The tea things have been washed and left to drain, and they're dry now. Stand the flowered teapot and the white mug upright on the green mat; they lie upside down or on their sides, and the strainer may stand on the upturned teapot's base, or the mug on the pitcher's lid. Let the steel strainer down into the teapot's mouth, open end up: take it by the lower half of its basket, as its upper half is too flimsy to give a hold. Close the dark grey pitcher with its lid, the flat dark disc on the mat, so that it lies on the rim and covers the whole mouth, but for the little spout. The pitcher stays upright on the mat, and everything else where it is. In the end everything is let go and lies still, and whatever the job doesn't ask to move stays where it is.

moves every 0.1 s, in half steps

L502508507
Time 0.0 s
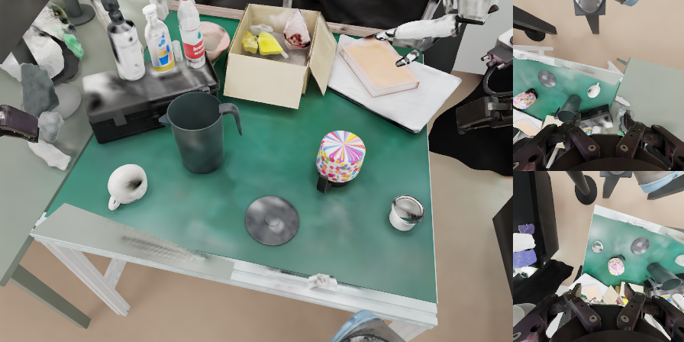C555 R590605350499587549400501497087 L409609347501589545400500501087

L506528524500506503500
L514562548498510506500
L521604575497518510500
L527648595494524513500
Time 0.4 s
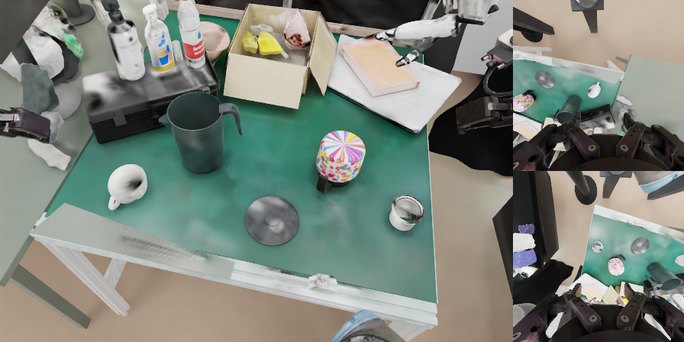C555 R590605350499587549400501497087 L411615352501590544400498505087

L530688605493530518500
L528722604492536519500
L523748592491538521500
L514698564493530515500
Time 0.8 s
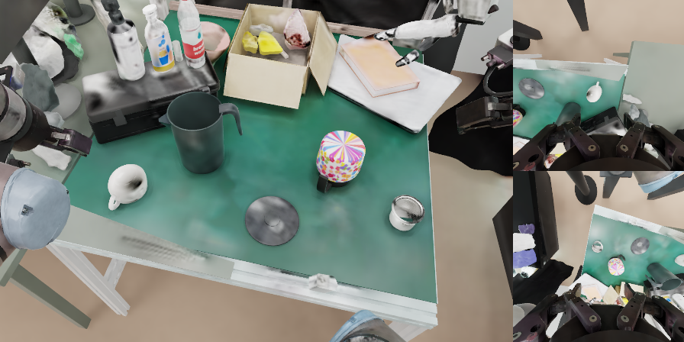C555 R590605350499587549400501497087 L414640365500591541402491519087

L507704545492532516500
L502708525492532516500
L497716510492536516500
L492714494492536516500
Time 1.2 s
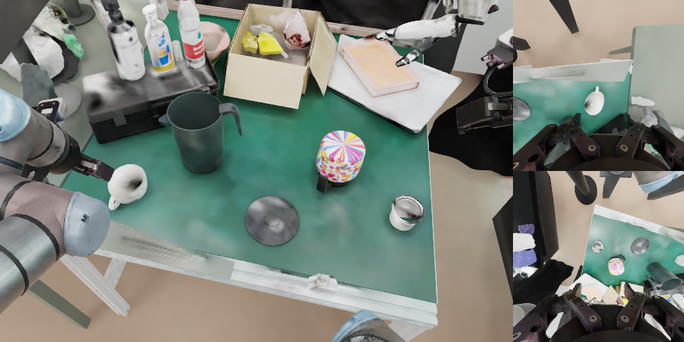C555 R590605350499587549400501497087 L415665370499592538406485532087

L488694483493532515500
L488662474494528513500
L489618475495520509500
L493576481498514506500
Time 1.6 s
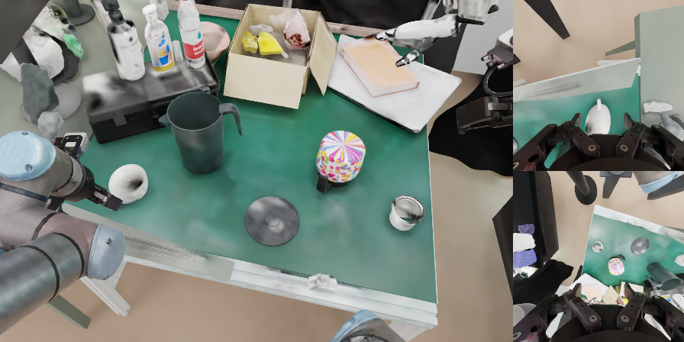C555 R590605350499587549400501497087 L414685367498593536412481544087

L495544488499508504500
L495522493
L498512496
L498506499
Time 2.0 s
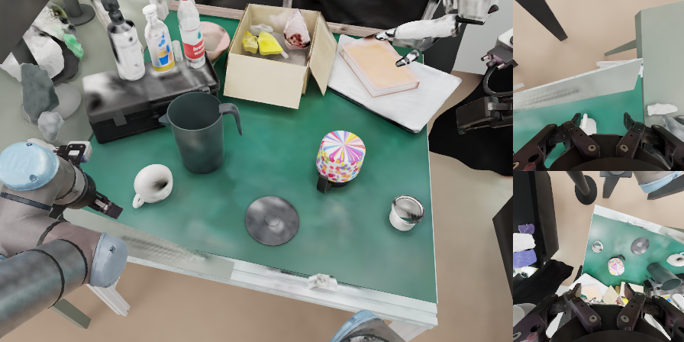C555 R590605350499587549400501497087 L413689366498593536413480546087

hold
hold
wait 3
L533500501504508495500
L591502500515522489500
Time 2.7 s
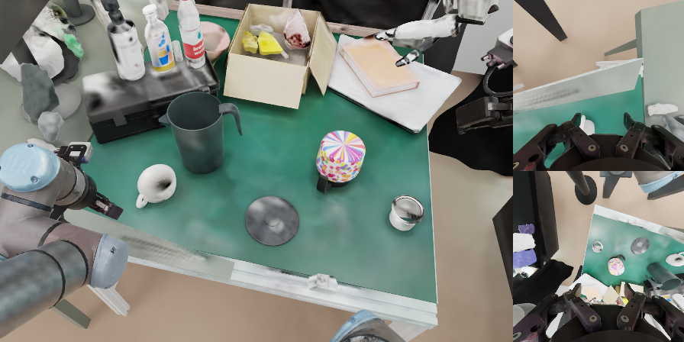C555 R590605350499587549400501497087 L414690366498593537414480547087

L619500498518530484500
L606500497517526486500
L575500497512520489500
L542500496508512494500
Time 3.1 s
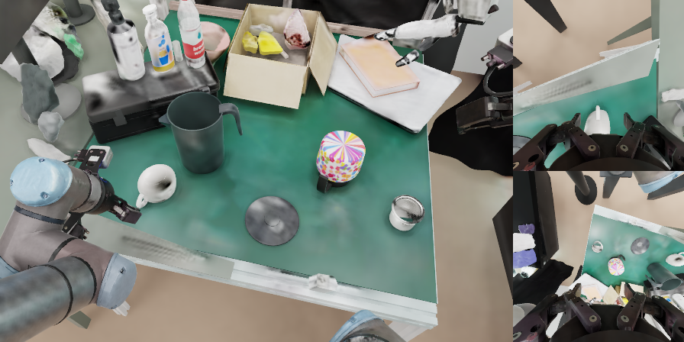C555 R590605350499587549400501497087 L427690366508590542418481554087

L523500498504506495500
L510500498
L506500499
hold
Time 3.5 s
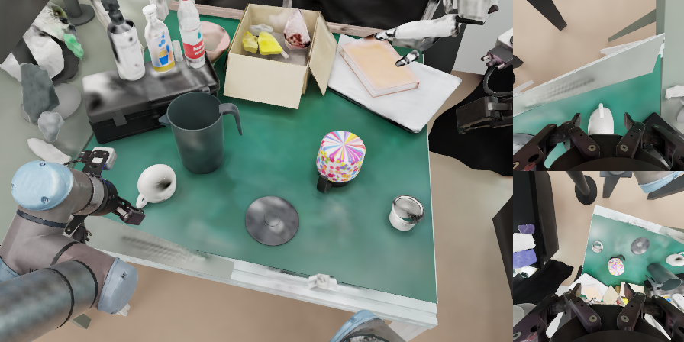C555 R590605350499587549400501497087 L429690366510590543419482556087

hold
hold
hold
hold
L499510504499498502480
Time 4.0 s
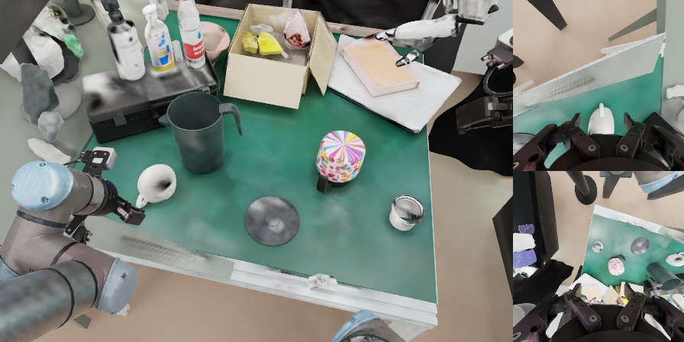C555 R590605350499587549400501497087 L429690366510590543419482556087

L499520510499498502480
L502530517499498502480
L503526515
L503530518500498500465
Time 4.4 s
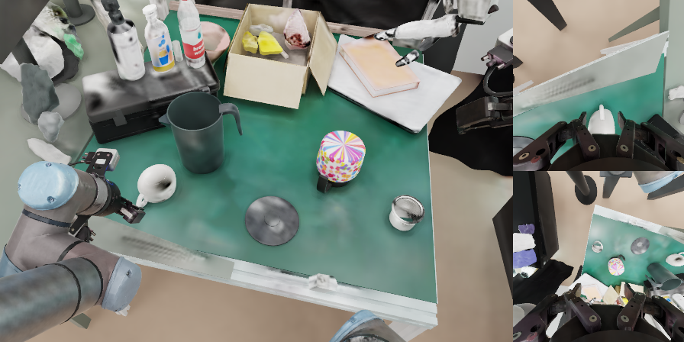C555 R590605350499587549400501497087 L429693367509590543419482556067

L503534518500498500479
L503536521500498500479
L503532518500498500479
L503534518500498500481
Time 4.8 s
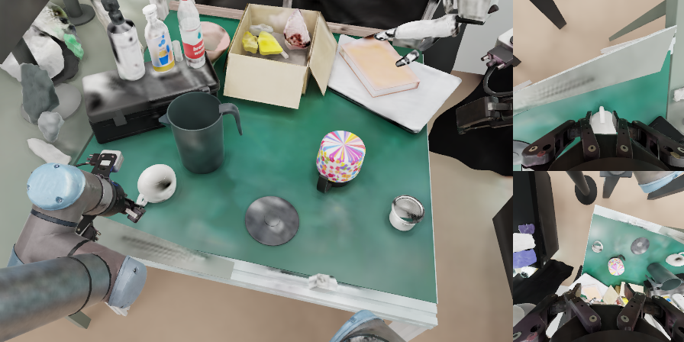C555 R590605350499587549400501497087 L429697369509590543418482555046

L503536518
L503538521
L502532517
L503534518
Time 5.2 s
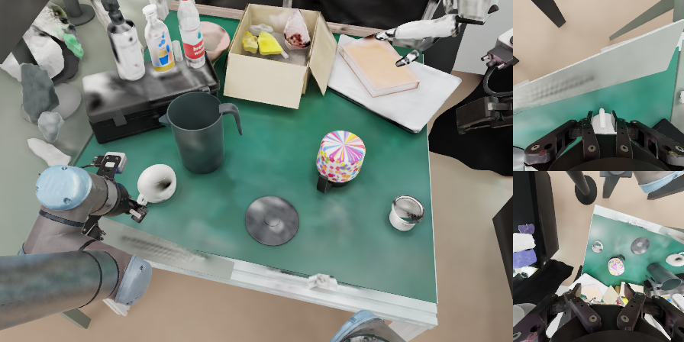C555 R590605350499587549400501497087 L430701371509590542418482555041

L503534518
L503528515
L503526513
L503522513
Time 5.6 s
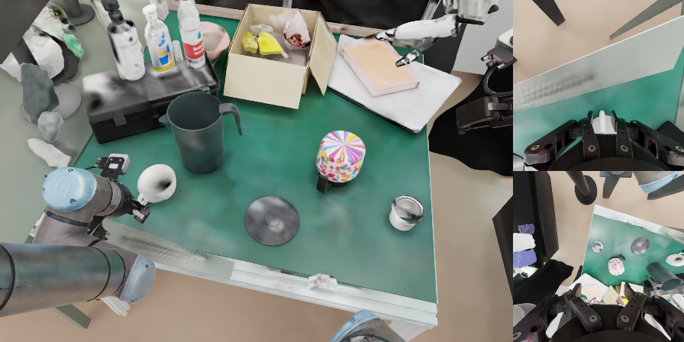C555 R590605350499587549400501497087 L430705373509590543418482555041

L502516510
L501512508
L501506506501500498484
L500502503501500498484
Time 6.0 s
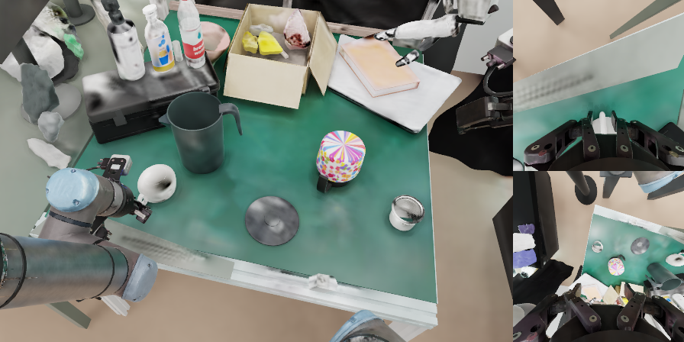C555 R590605350499587549400501497087 L430707374509590543418482555041

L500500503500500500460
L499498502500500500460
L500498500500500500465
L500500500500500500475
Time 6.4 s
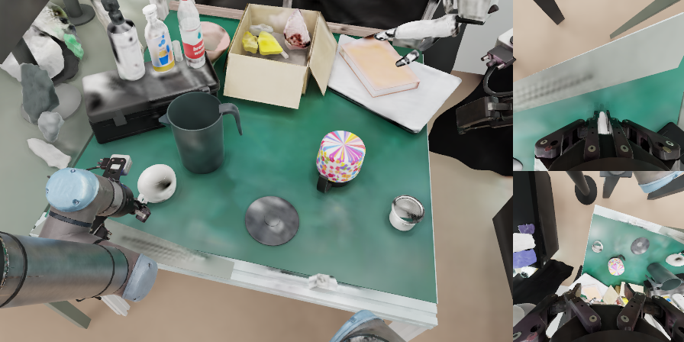C555 R590605350499587549400501497087 L430707374509590543418482555015

L500498500500500500481
L500498500500500500487
L500498500500500500487
L500500500500500500487
hold
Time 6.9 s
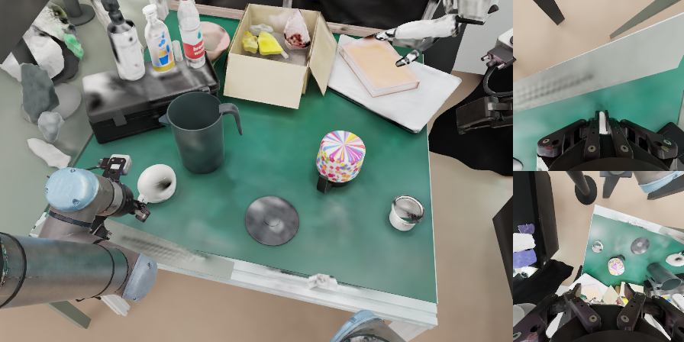C555 R590605350499587549400501497087 L430707374509590543418482555012

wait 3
L502480501
L502460501
L500440500
L500426500
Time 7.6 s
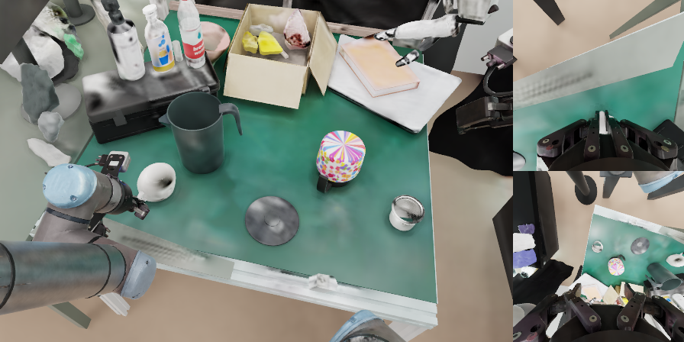C555 R590605350499587549400501497087 L430703374509590543418482555012

L500418500
L500414500
L500412500
L500410500
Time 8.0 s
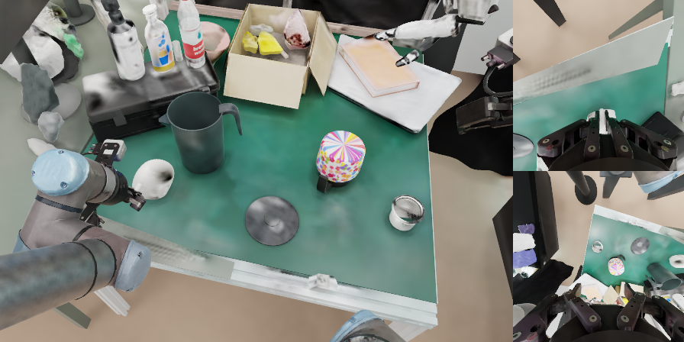C555 R590605350499587549400501497087 L430693374509590543418482555012

L500414500496504507490
L499416502493508515490
L497436503488516529490
L496454505484522538490
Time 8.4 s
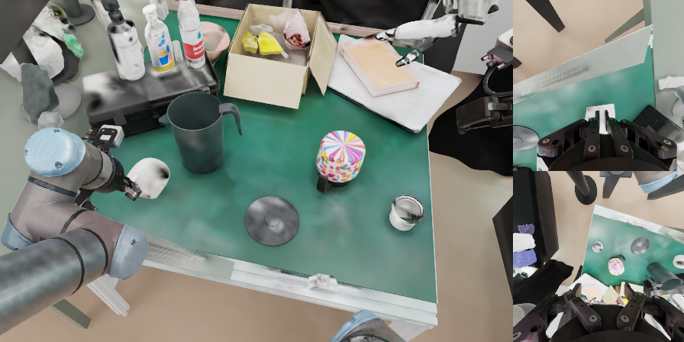C555 R590605350499587549400501497087 L430684375505592540421479558012

L495474506480526546490
L496488507478528552490
L495494509476530553490
L495500509475530555490
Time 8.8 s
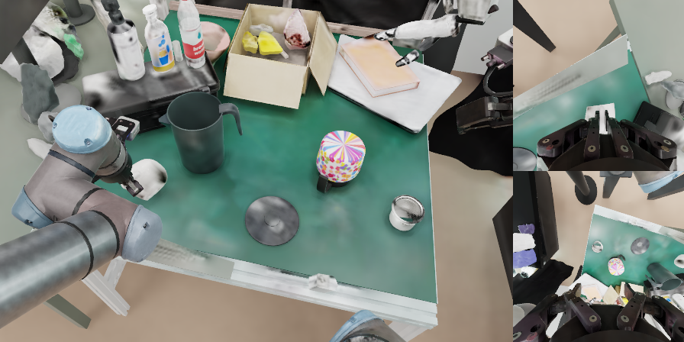C555 R590605350499587549400501497087 L430681376490594532433470568012

L495502509475530555490
L495502509475530555490
L496502507477530556490
L495502509477530556490
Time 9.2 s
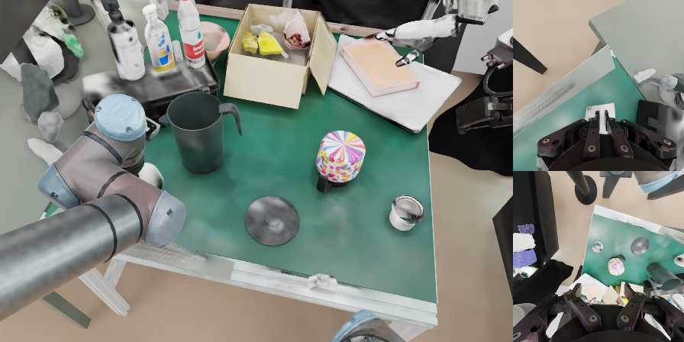C555 R590605350499587549400501497087 L429682377472593525450464579012

L495502509477530556490
L495502509475530555490
L497502510475530555490
L497502510475530555490
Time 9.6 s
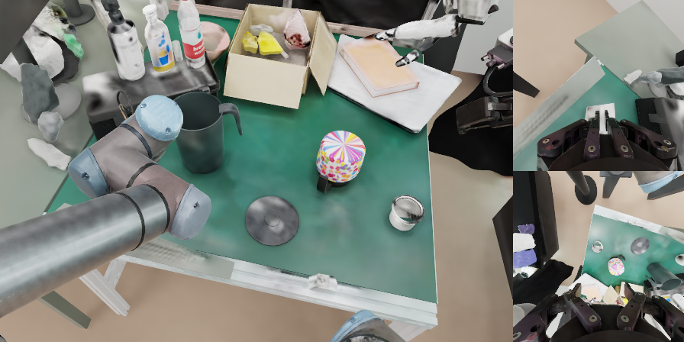C555 R590605350499587549400501497087 L428682378454586520469463587012

L497502510475530555490
L497500510476530553490
L497500510478530555490
L497500510476530553490
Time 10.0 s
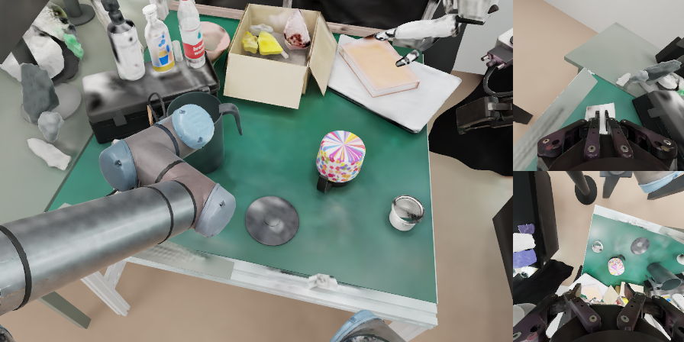C555 R590605350499587549400501497087 L428682379438576519488467594012

L498500509483524543490
L498500509482522540490
L498500509484520538490
L499500507485520534490
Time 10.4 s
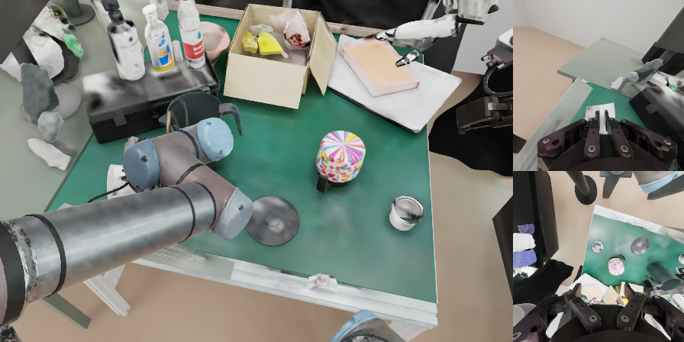C555 R590605350499587549400501497087 L427683380427566520502474596012

L499500507485520534490
L499500507483520536490
L499500507483520536490
L498500509485520537490
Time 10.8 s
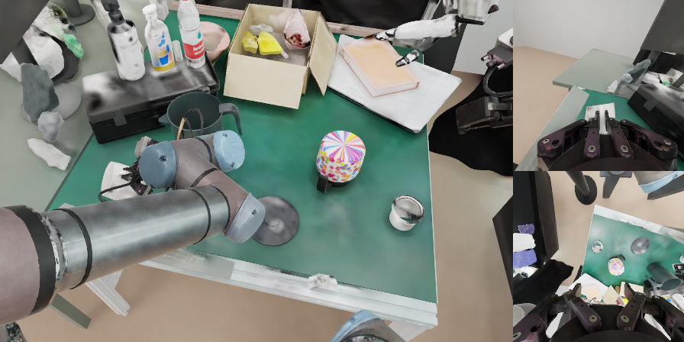C555 R590605350499587549400501497087 L427683381420556522514481597012

L498500509484520538490
L498500509485520537490
L499500507485520537490
L501500508485520537490
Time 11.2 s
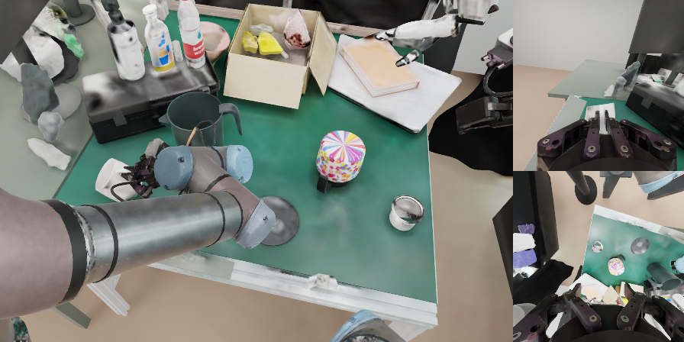C555 R590605350499587549400501497087 L427683382414545526524490597012

L501500508485520537490
L501500506488516527490
L501500506492510519490
L500500503494506511490
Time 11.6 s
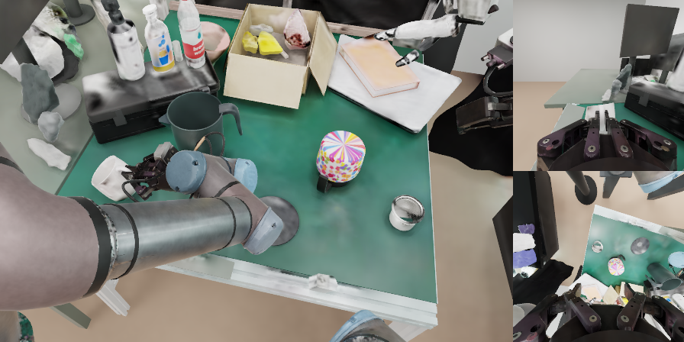C555 R590605350499587549400501497087 L427683382411536529531499595012

L502500501498504506490
hold
hold
hold
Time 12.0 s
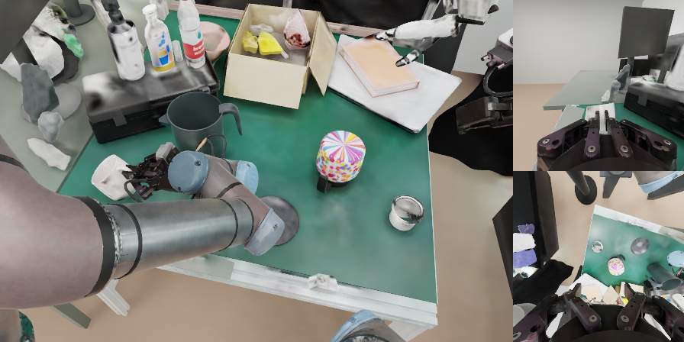C555 R590605350499587549400501497087 L427683383411534530532500595012

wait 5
L500508500
L500518500
L511520496
L522520492
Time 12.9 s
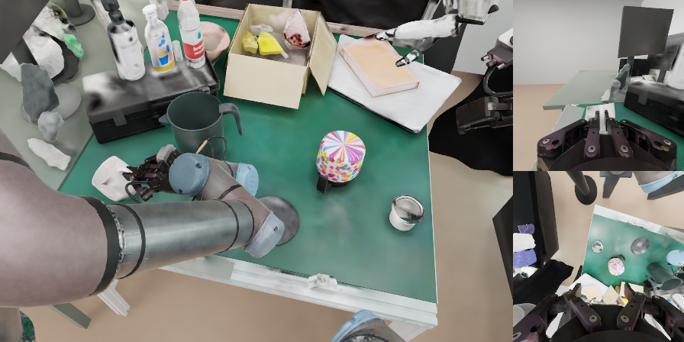C555 R590605350499587549400501497087 L427684382411534530532500595012

L531518487
L538516485
L536512488
L537512487
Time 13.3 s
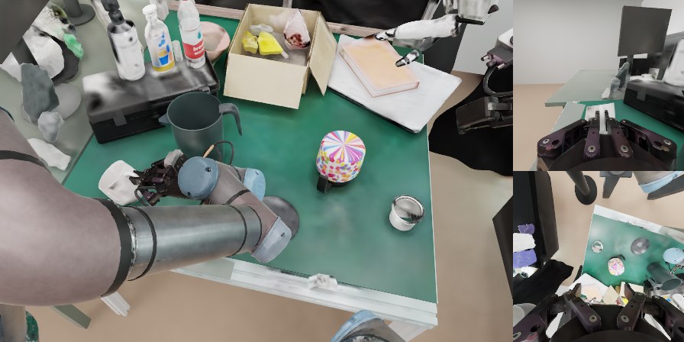C555 R590605350499587549400501497087 L431686381411534530532500595012

L539512488
L540514486
L536512488
L537516487
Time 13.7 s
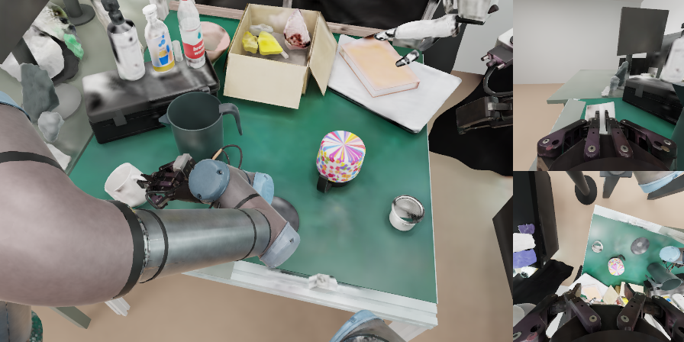C555 R590605350499587549400501497087 L435688379411534530532500595012

L539518488
L540520486
L536516488
L536518488
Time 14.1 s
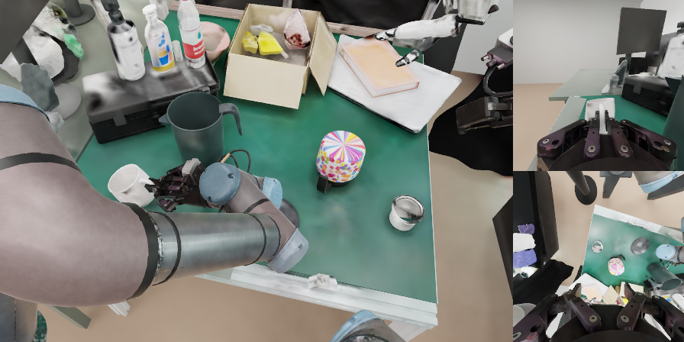C555 R590605350499587549400501497087 L440690378411534530532500595012

L536518488
L537522487
L530518489
L530520489501500498490
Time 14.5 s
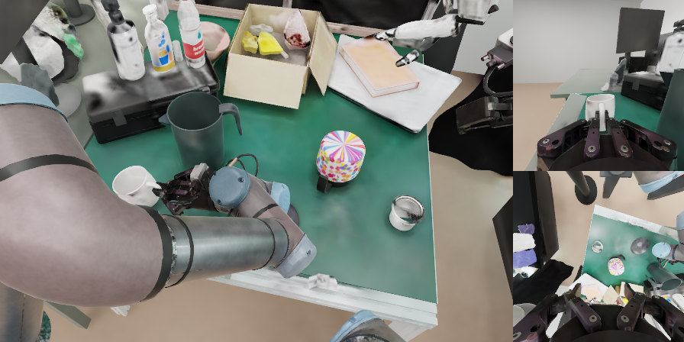C555 R590605350499587549400501497087 L444692376411534530532500595012

L533522488
L534524487
L536526488
L536530488
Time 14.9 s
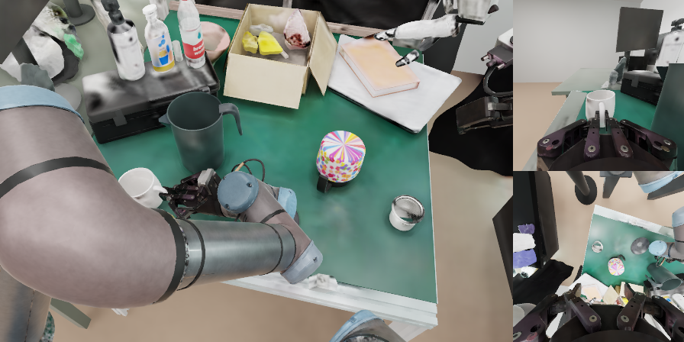C555 R590605350499587549400501497087 L448695375411534531532499595012

L535530490
L528522492501500498523
L518516494501500498523
L511508496501500498523
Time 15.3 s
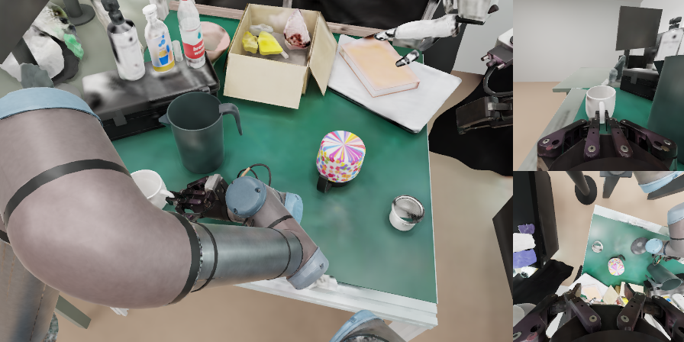C555 R590605350499587549400501497087 L451698374411534531533499595013

L507504498501500498523
L503502500500500500522
L503502500500500500506
hold
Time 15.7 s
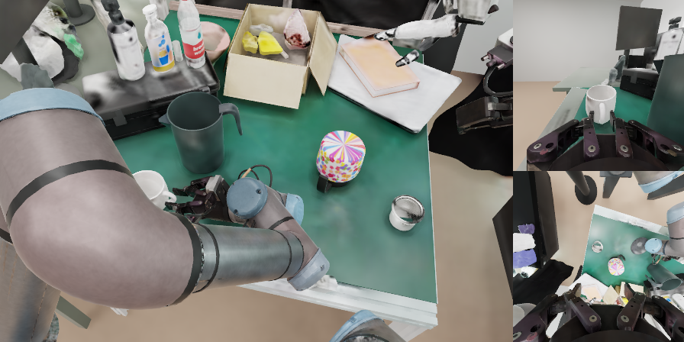C555 R590605350499587549400501497087 L451698374411534531533499595035

hold
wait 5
L511468496
L525438492
L533410488500500500516
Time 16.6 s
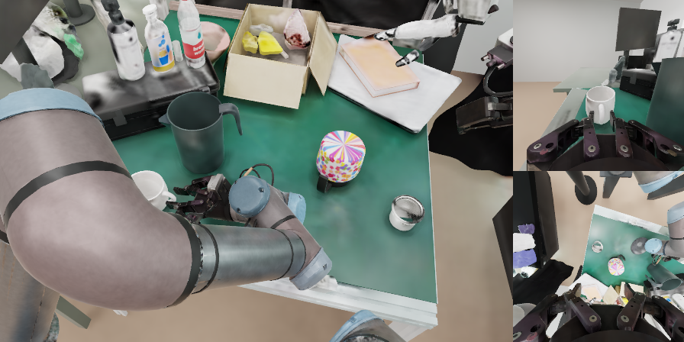C555 R590605350499587549400501497087 L453695373411534531533499595035

L540390486501500498516
L530412489501500498516
L520436491501500498516
L511462496500500500510
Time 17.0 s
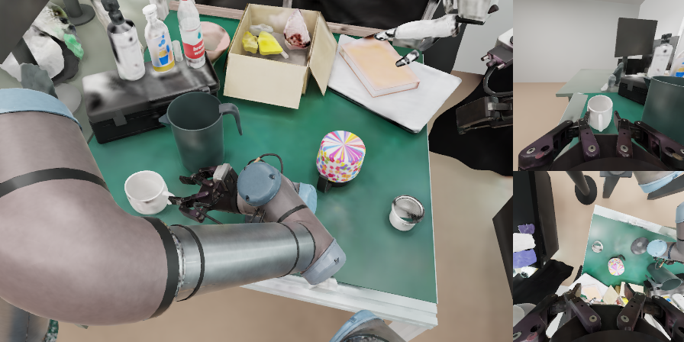C555 R590605350499587549400501497087 L456685372411534531533499595052

L505480497
L503490500
L503494500
L502498501
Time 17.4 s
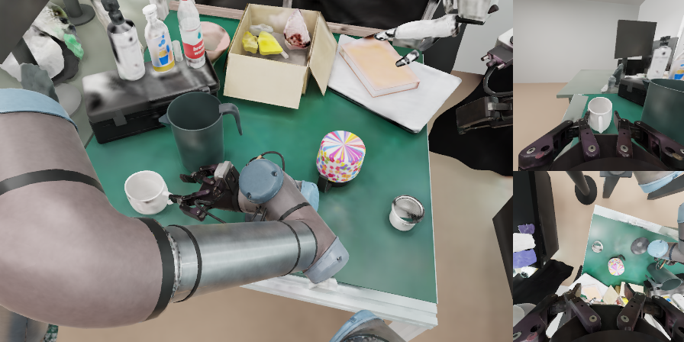C555 R590605350499587549400501497087 L457683372411534531533499595051

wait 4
L501504498501498496500
L508512496504494485500
L519524495509488471500
L536534494513482453500
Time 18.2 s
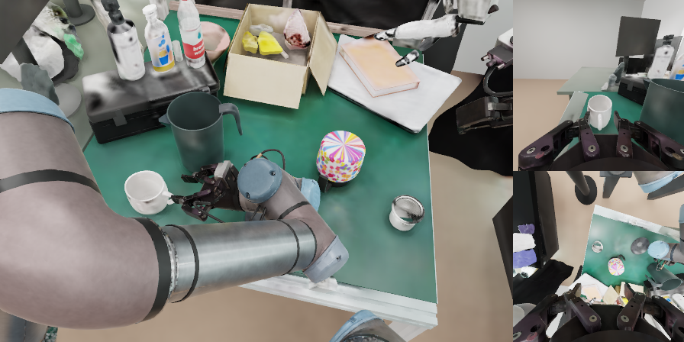C555 R590605350499587549400501497087 L458684372413539530530495595051

L558542496517478436500
L580546501520476420500
L600540508520476410500
L618530515520478404500
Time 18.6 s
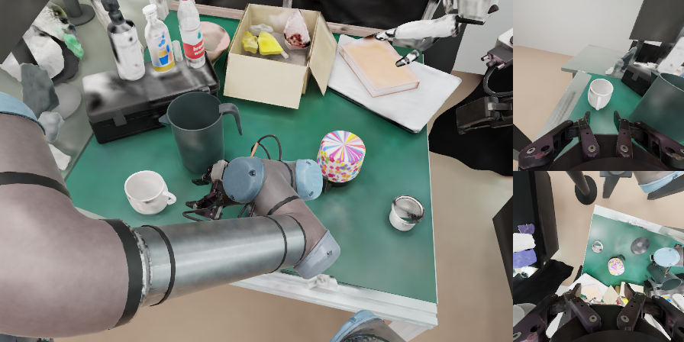C555 R590605350499587549400501497087 L467689372426562526517480597051

L628514521520482404500
L626500524519486412500
L613488524516490425500
L587484520512494442500
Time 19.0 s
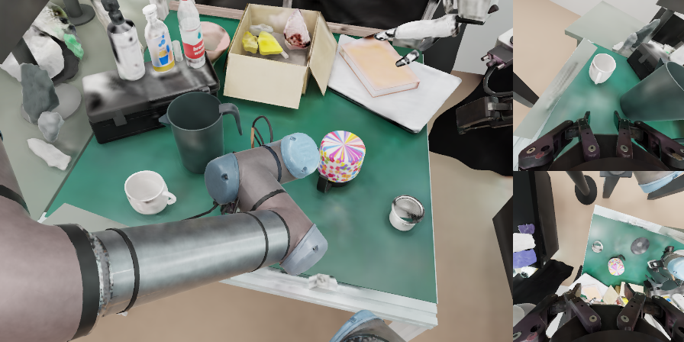C555 R590605350499587549400501497087 L482690374451583527501469595051

L557486513508496462500
L533492507504498477500
L516496503502498488500
L507498501
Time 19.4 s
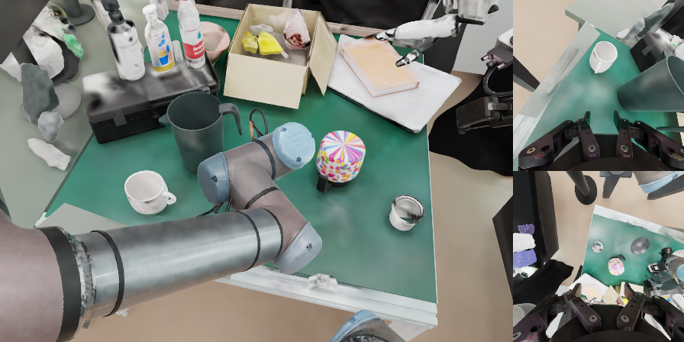C555 R590605350499587549400501497087 L487689375461588529496467594051

hold
hold
L502502501
L510508503504498495500
L522514508506496489500
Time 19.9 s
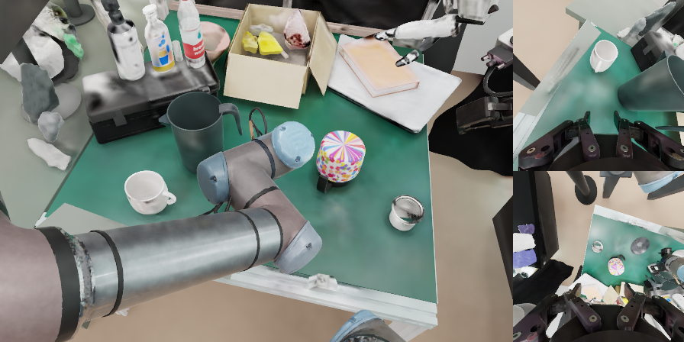C555 R590605350499587549400501497087 L488689376463588529494467594051

L539524512511492483500
L557534516515488476500
L573542519520486467500
L587546523523482460500
